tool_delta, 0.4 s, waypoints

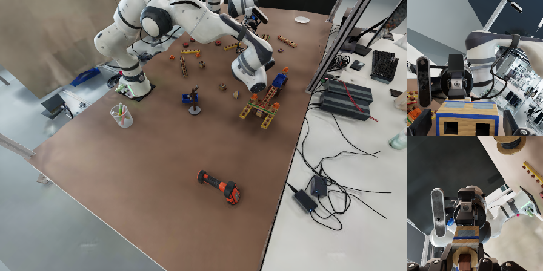R 255 487 950, 5 -6 100, -55 83 7, 31. L 249 476 987, -19 -3 -98, -81 -57 17, 82. Camera 765, -1 83 56, 100 2 0

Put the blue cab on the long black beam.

R500499500501499500469 L500501498500500500499
